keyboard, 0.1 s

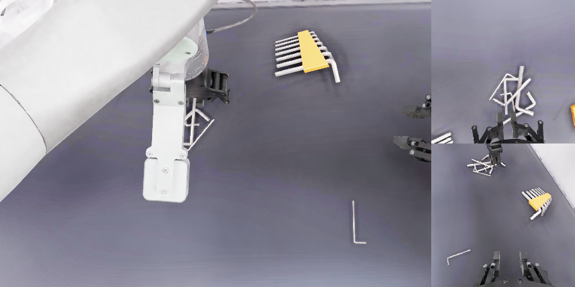R 193 623 168, -63 75 23, 34 0 94, 30. L -58 682 226, 1 100 0, -100 1 7, 11. Camera 720, -4 97 24, 100 4 0

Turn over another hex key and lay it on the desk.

R> x1 L> d1 f5 x1
